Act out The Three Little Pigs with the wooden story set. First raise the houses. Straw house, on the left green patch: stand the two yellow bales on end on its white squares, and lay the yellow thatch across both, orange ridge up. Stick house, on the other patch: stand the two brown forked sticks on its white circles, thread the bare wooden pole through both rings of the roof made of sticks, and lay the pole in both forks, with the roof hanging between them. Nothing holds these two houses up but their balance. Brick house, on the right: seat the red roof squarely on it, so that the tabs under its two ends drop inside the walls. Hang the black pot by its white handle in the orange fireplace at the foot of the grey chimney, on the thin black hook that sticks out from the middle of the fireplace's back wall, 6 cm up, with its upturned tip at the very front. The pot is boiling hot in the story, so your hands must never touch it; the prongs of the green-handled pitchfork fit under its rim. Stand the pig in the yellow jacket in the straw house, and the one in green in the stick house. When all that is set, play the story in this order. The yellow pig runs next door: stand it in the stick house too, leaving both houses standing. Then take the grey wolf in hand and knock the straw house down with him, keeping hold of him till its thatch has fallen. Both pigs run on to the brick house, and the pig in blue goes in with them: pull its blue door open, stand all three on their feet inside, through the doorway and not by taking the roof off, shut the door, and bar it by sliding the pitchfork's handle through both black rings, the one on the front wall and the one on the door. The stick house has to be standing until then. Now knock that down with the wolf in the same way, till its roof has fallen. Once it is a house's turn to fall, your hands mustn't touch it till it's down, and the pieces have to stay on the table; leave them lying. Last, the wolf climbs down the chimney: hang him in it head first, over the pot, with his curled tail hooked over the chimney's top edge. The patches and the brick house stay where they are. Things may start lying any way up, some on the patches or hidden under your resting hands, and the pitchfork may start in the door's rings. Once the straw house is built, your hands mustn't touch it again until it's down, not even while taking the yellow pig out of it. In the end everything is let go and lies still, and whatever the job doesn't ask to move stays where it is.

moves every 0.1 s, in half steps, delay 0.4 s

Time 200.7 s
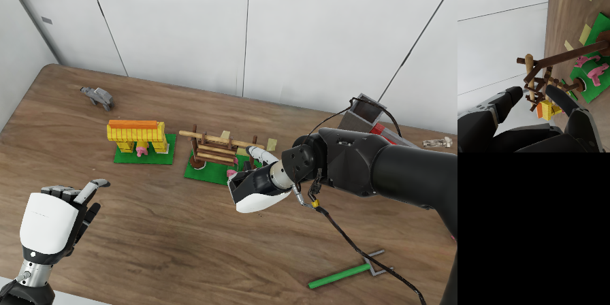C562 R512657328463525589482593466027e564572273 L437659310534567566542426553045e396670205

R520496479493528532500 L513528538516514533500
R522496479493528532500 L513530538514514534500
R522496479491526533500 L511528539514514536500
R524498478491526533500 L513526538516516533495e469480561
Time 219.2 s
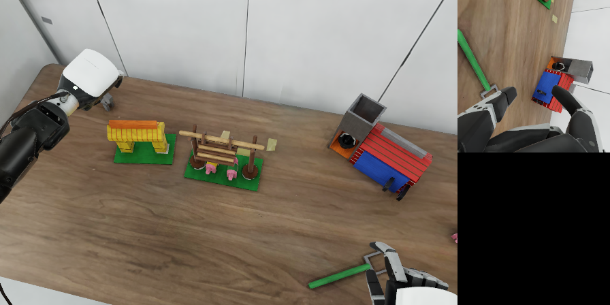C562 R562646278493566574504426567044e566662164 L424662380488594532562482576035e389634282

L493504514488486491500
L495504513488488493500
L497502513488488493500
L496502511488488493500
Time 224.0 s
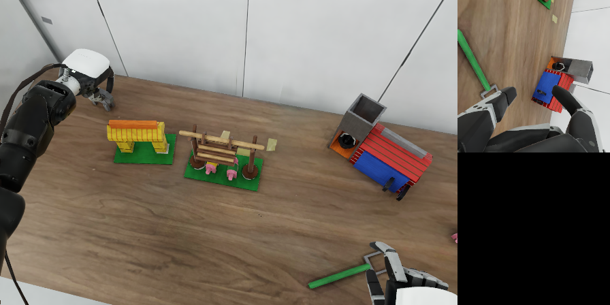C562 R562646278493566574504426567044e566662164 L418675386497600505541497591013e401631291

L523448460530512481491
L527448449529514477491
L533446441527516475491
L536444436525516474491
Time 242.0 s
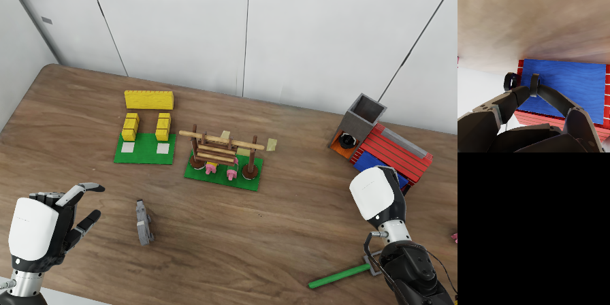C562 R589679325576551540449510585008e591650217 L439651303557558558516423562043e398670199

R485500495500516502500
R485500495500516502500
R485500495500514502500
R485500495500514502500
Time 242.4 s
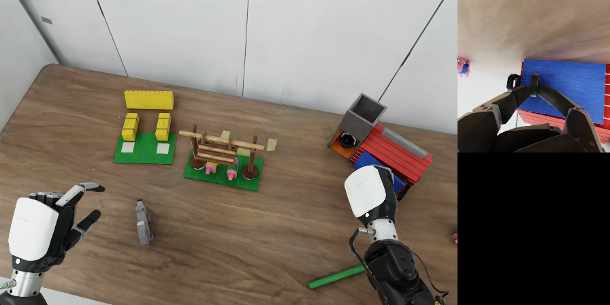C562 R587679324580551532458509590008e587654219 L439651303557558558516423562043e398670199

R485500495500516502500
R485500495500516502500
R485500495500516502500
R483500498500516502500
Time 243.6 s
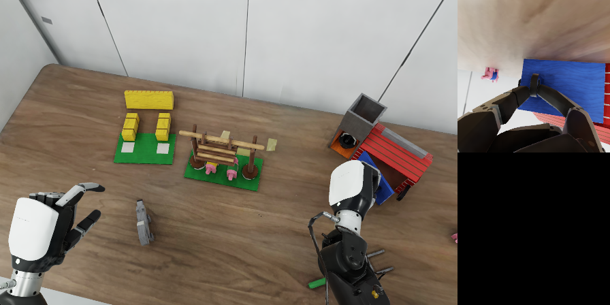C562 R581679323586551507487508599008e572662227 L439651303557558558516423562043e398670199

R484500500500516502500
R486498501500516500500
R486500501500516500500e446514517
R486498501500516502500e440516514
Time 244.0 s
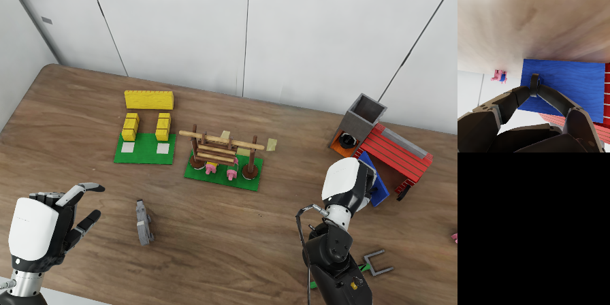C562 R579679323586551498497508600008e566664231 L439651303557558558516423562043e398670199

R485500499501516504500
R484502502501516504500
R490500500499510502509
R496498499500504502509
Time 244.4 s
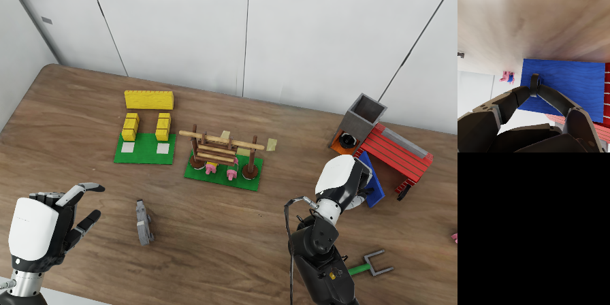C562 R576679323586550489508508599008e559665234 L439651303557558558516423562043e398670199

hold
hold
hold
hold
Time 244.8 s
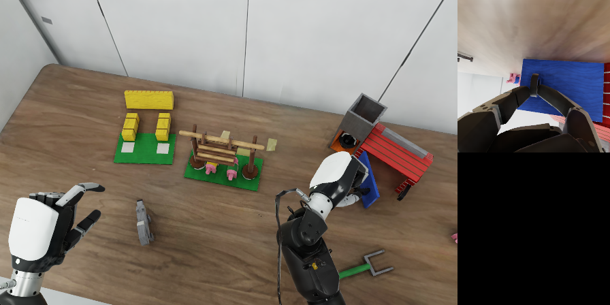C562 R575679324584551484514508599008e553666237 L439651303557558558516423562043e398670199

R496500499500502500518
R492500500500502500518
R494502499498500500511e481506498
R494500501e483506498
R496504501
R498504499
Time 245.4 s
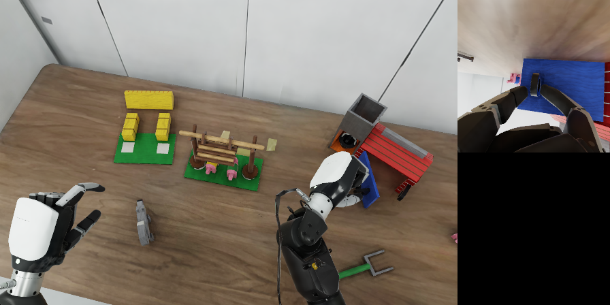C562 R575679323584551483515507599020e552666237 L439651303557558558516423562043e398670199

R498504499
R498504500
hold
hold
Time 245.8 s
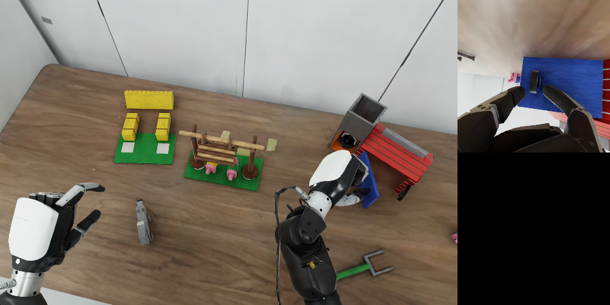C562 R574678324584552483515507599021e550666237 L439651303557558558516423562043e398670199

hold
hold
R480490503
R461478507
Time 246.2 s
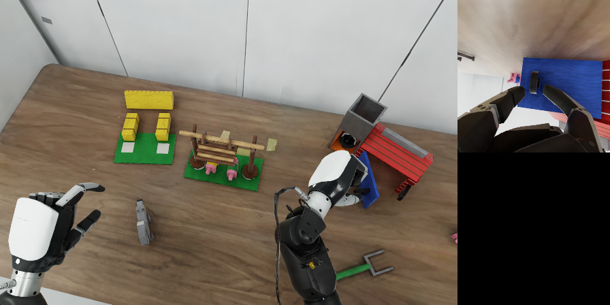C562 R574678324584551483515508599021e549666237 L439651303557558558516423562043e398670199

R453474509502498501500
R454468515507496504500
R475476508514488509500
R492484502520480514500e512516462
R506492492523478519500e526522445
R518500479521482522500
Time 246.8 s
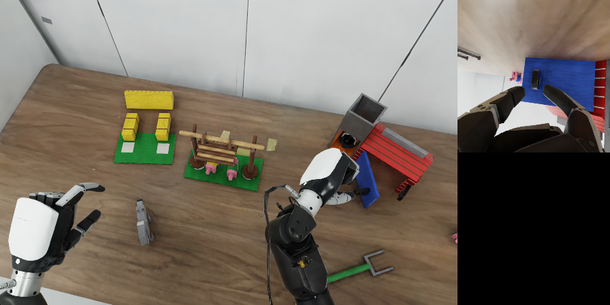C562 R567675325584552485514507599021e547667237 L439651303557558558516423562043e398670199

R523498476524482523506
R526494478524482525506
R531494474524486525514
R533494474524490525513
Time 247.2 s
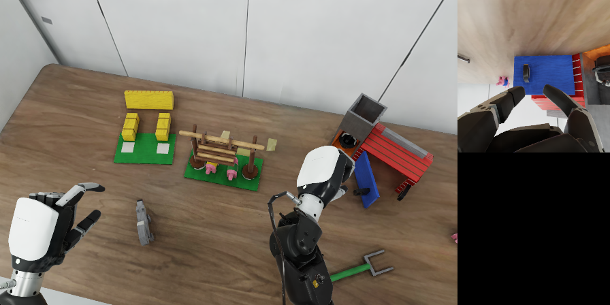C562 R564672326578563506498494600021e550669231 L439651303557558558516423562043e398670199

R531496472523490528518
R531496472521490528514
R536496471521492528518
R536496471521494530514e506506447
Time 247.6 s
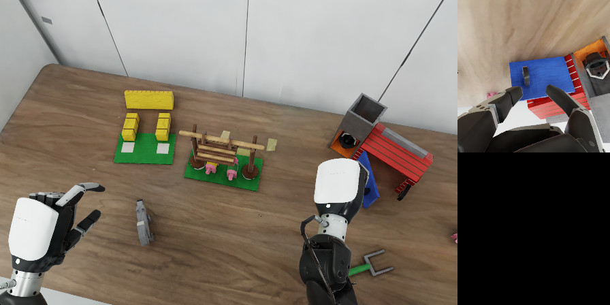C562 R567670322560574529488473595035e557671219 L439651303557558558516423562043e398670199

R536498471519496530517e499506451
R534500471516496533513
R531502472514496534517
R533502474514498534513
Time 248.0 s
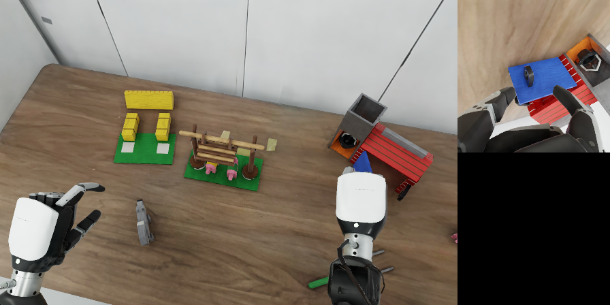C562 R570668319543579543487458590051e561672210 L439651303557558558516423562043e398670199

R531506474510500535516
R531510476508500535512
R528508477506498536515
R528510479505500538512
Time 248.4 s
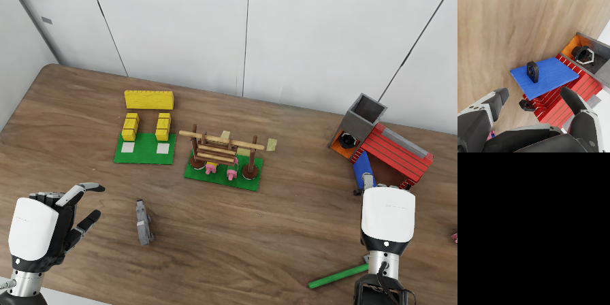C562 R574667314521581555496445583069e561672203 L439651303557558558516423562043e398670199

R528510479505500538510
R527510482504500536507
R525510482502498536505
R521510483500498537500
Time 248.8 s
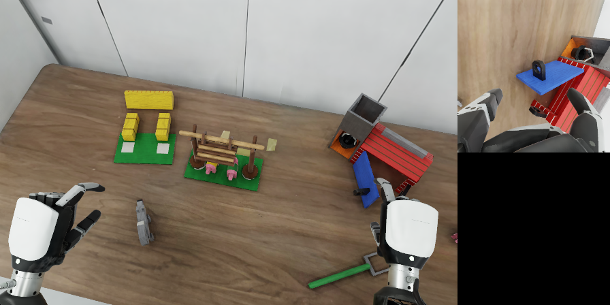C562 R579668310495580559511441580087e562672198 L439651303557558558516423562043e398670199

R519510485500498537500
R517512486498498537500
R516514488498496537500
R514512489498494537500
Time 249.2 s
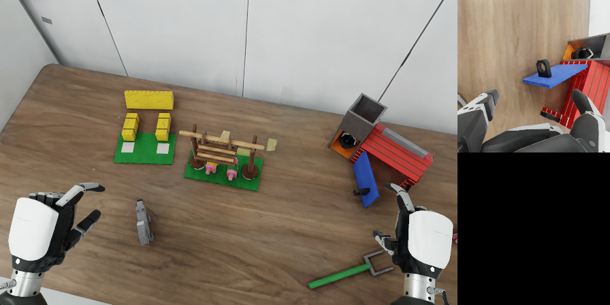C562 R582669307475575561523443579090e563672197 L439651303557558558516423562043e398670199

R510512491498494537500
R509508494498494535500
R500514508497496523500
R492520518499496513500
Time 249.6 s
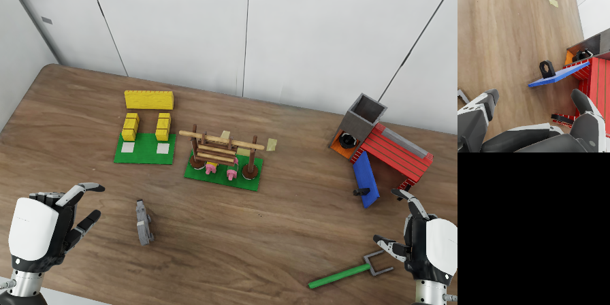C562 R584670305454565561535451580090e564671196 L439651303557558558516423562043e398670199

R477524534502496508500
R469530544
R452522532e485506516
R438506516e479508499
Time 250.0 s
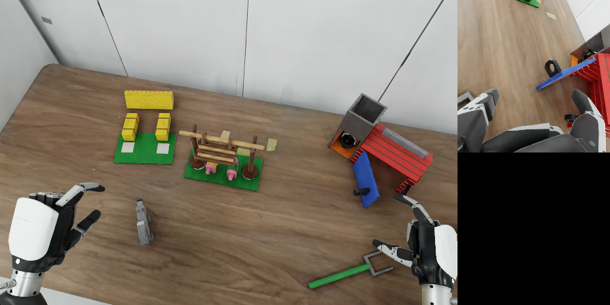C562 R586674305443558558541458581090e564671197 L439651303557558558516423562043e398670199

R432498506
R431502502
R432502510
R432500516
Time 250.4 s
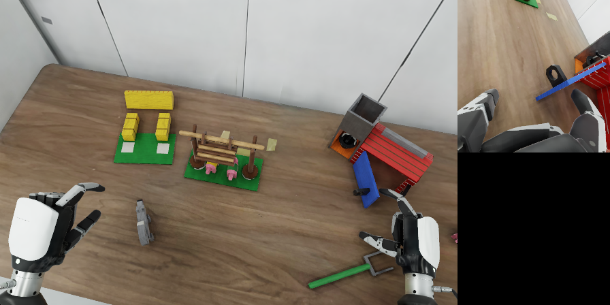C562 R579678311441556559541458581090e561673201 L439651303557558558516423562043e398670199

R436498527
R438496535
R461496526
R468492528
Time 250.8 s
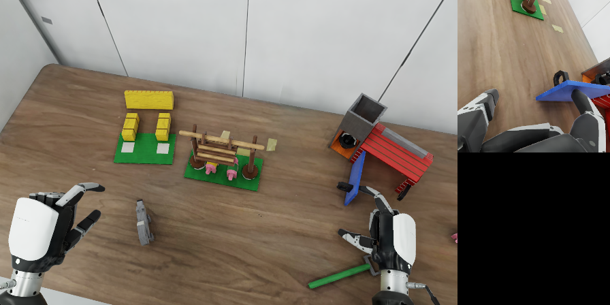C562 R567678312441556558541458581090e555675201 L439651303557558558516423562043e398670199

R472496531
R473496533
R479496523
R487496522
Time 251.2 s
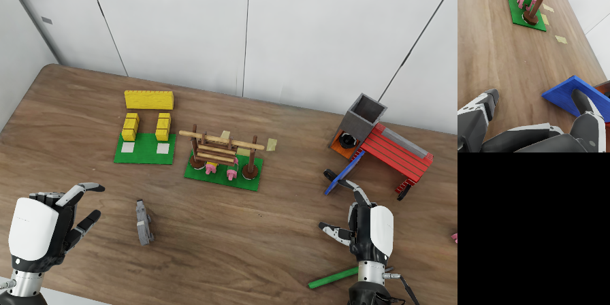C562 R558679317441556558541459581090e549676204 L439651303557558558516423562043e398670199

R488496521
R488496521
R488496519
R490496519
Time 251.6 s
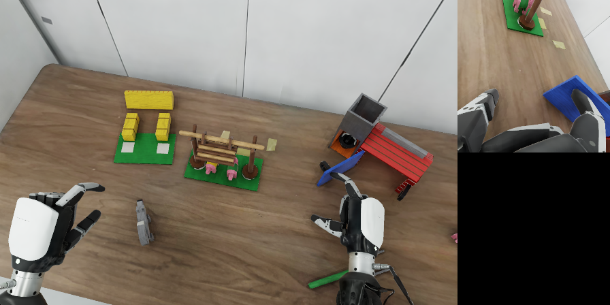C562 R555679320441556558541459581090e547676207 L439651303557558558516423562043e398670199

R490496519
R490496519
R493496514
R496496509
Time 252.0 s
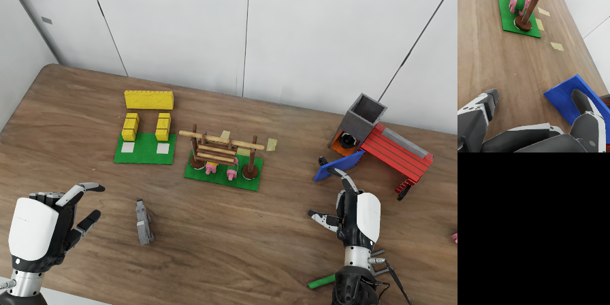C562 R554679323441556558541459581090e546676210 L439651303557558558516423562043e398670199

R497496505
R499496504
R499496502
hold
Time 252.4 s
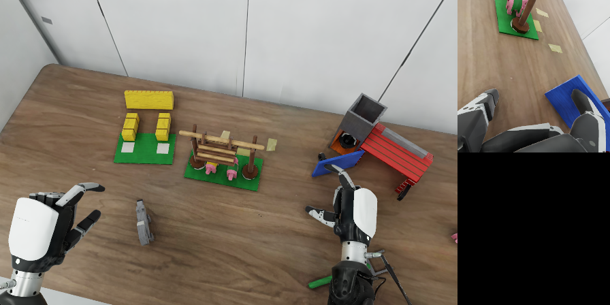C562 R553678325441555558541459581090e546676212 L439651303557558558516423562043e398670199

hold
hold
R512486483
R525468465
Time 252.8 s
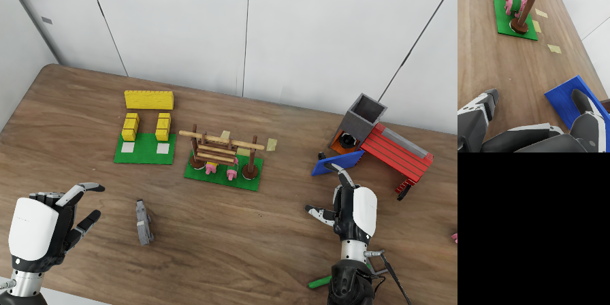C562 R552678325441555558541459581090e547676211 L439651303557558558516423562043e398670199

R524464462501500494500
R530478462501502485500
R513490474502500473500
R502498483504498464500
R489498490506494464500
R486498491505492462500
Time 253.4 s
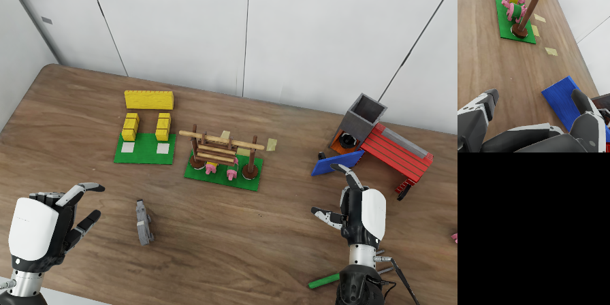C562 R556671321443557559540456580090e548676209 L439651303557558558516423562043e398670199

R484500493504490462500
R482500494504488462500
R478502495505486462500
R474500496505486462500e513496495
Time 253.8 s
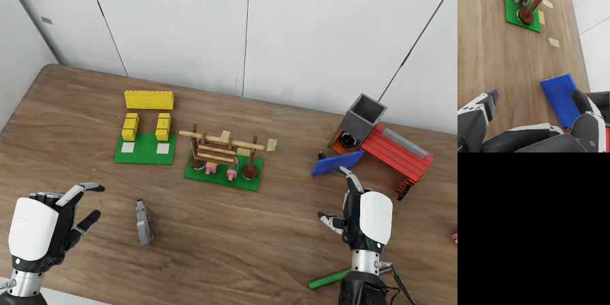C562 R555671319458568560526445580090e551675206 L439651303557558558516423562044e398670199

R470502497504486464496e514496497
R469502497504484466500
R467502497506482464495
R467502499506482464500
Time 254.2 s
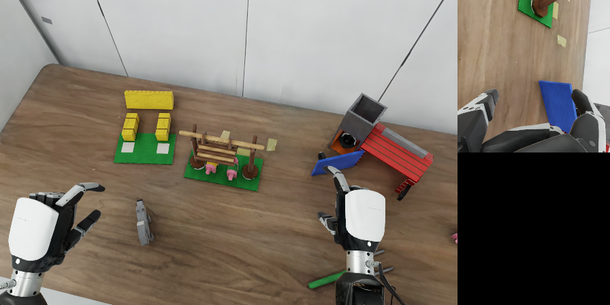C562 R550671319473576560503439579090e555674205 L439651303557558558516423562044e398670199

R466500502506480466492
R464500502506480466494
R464502502506480464492
R460504503506480466494
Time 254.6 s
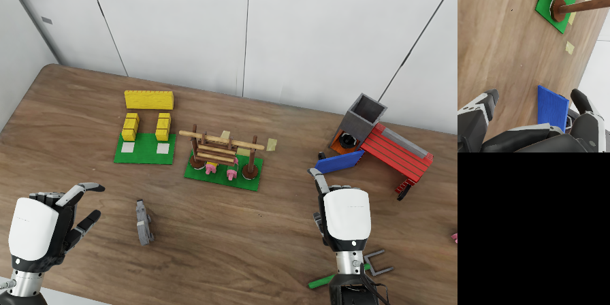C562 R543672318487579560478438575086e559673205 L439651303557558558516423562044e398670199

R460504503508478465492
R460504503508478465495e536482520
R460504503509478467492e538480524
R460504503508480465494
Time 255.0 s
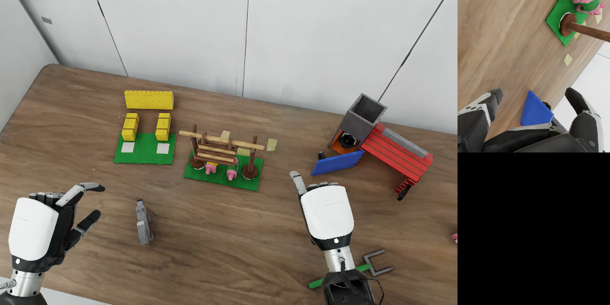C562 R536672319498578563457442569076e562672207 L439651303557558558516423562044e398670199

R460504503508480465492
R458502504509478467495
R458502504511476469492
R458504504511478469494
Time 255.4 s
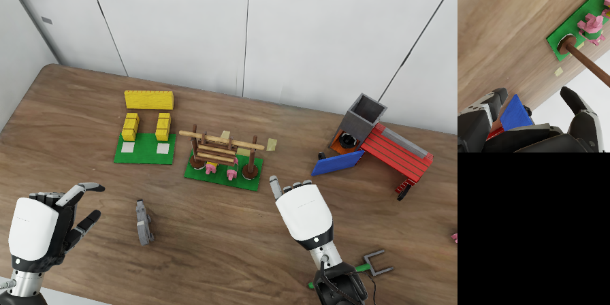C562 R528674319507573568435452559064e567669211 L439651303557558558516423562044e398670199

R458508504511478467492e527476537
R455506502511478467495e528474541
R460504503513478466492
R460504505515478468494
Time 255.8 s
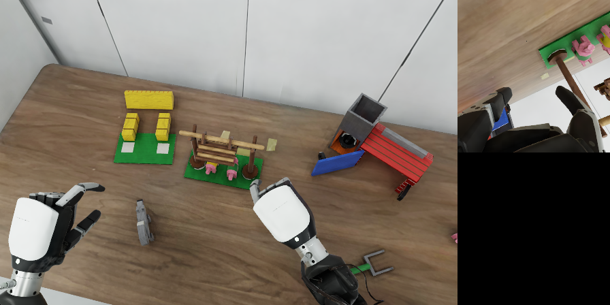C562 R520675319513566574419464545052e570666217 L439651303557558558516423562044e398670199

R458506506515478468500
R458508506513480468500
R458508506513480468500
R461506507514482470500e507474546
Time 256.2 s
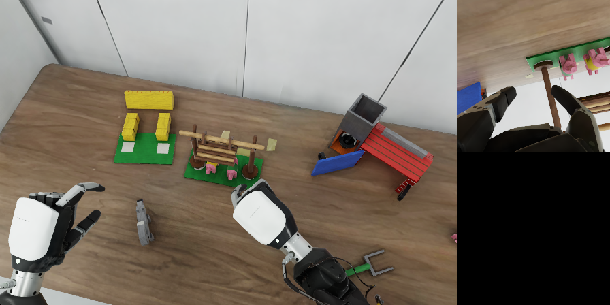C562 R511676319515555582407481530041e573663223 L439651303557558558516423562044e398670199

R472504504508488482500e509476537
R479504507508492482500
R488506509510496479500
R486506509508496482500
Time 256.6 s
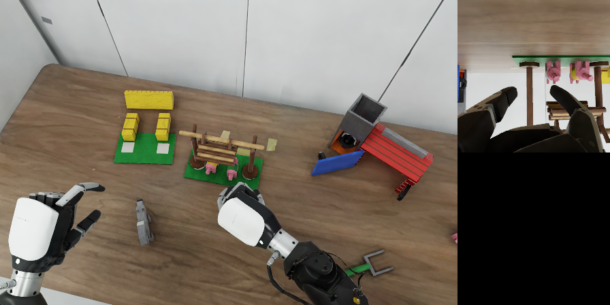C562 R504679320515544589401499517041e574660230 L439651303557558558516423562044e398670199

R487506507505496485500
R488508509505498487500
R490508511505500487500
R490508511505502487500e496486526
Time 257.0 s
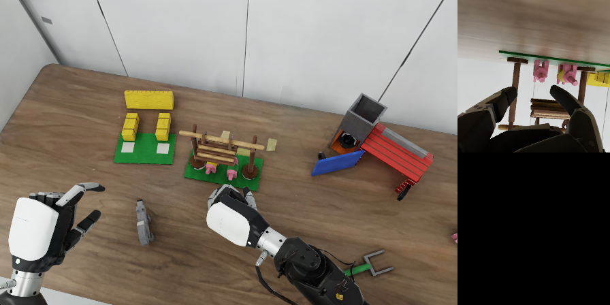C562 R501679321515536592401510513041e573657235 L439651303557558558516423562044e398670199

R492506508506500488500e499486523
R495502505503500493500
R503500503
hold
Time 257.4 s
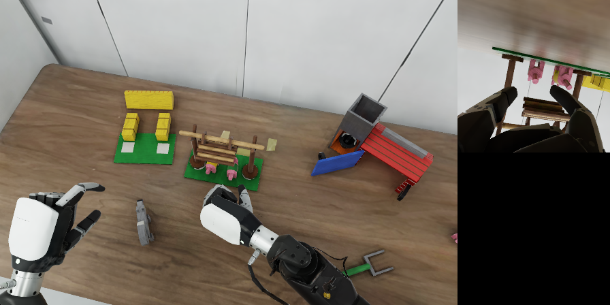C562 R498681323518530594403519512041e572656238 L439651303557558558516423562044e398670199

hold
R504502501
hold
hold
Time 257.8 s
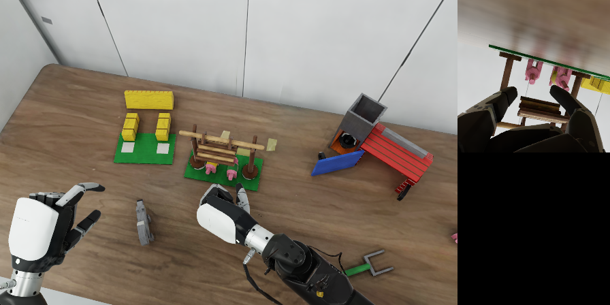C562 R498681323518529594403520512041e572655240 L439651303557558558516423562044e398670199

hold
hold
R502504516
R504508528
